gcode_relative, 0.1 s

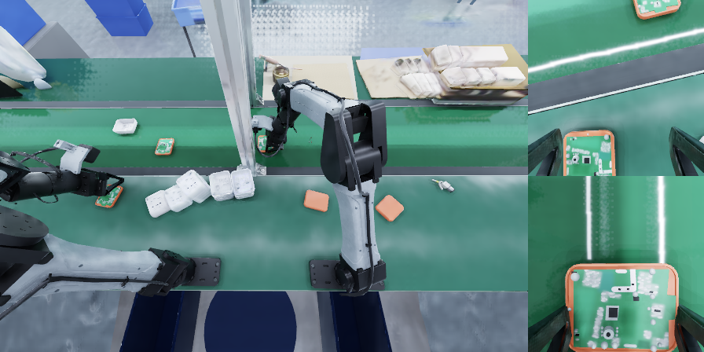R 448 -5 14, -2 41 -91, 100 2 -2, 77. L 258 502 82, 51 -8 -86, -20 -98 -3, 84. Camera 52 -1 554, 42 1 -91, 2 -100 -1

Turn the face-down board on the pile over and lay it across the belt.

T1 G91 G1 X0.0 Y0.0 Z0.0 A0.0 B0.0 C0.0 S62.2
T2 G91 G1 X-3.0 Y3.1 Z-3.0 A-0.1 B0.7 C0.2 S84.3
